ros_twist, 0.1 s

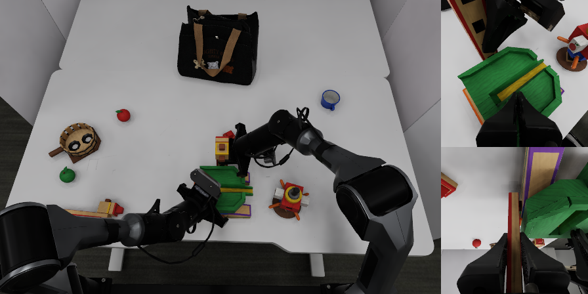R 337 -10 95, -1 63 -78, -100 -2 -1, 16. L 235 8 82, 53 -44 -72, -62 -78 2, 0. Camera -3 -9 848, 44 1 -90, 3 -100 0

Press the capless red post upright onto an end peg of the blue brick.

right_twist: {linear: {x: -0.040, y: 0.005, z: -0.006}, angular: {x: -0.07, y: 0.13, z: 0.03}}
right_gripper: {position: 0.000}
left_twist: {linear: {x: 0.008, y: 0.002, z: -0.004}, angular: {x: 0.00, y: 0.00, z: 0.00}}
left_gripper: {position: 0.000}
